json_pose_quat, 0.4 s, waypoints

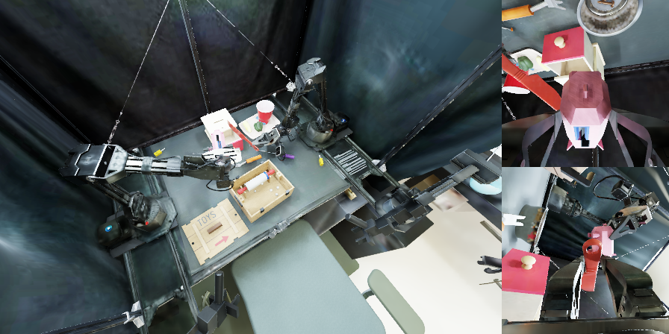R 39 -66 142, -14 98 15, -44 -20 87, 22. L 22 97 241, 77 -26 -59, 33 95 1, 49. Camera -434 216 837, 45 -26 -85, -50 -87 0
{"right": {"position": [0.039, -0.066, 0.142], "rotation": [0.130, -0.202, 0.619, 0.748], "gripper": 0.022}, "left": {"position": [0.022, 0.097, 0.241], "rotation": [0.448, 0.149, 0.879, -0.072], "gripper": 0.049}}

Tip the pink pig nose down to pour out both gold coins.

{"right": {"rotation": [0.130, -0.202, 0.620, 0.747], "gripper": 0.000}, "left": {"position": [0.025, 0.094, 0.249], "rotation": [0.452, 0.143, 0.877, -0.078], "gripper": 0.007}}
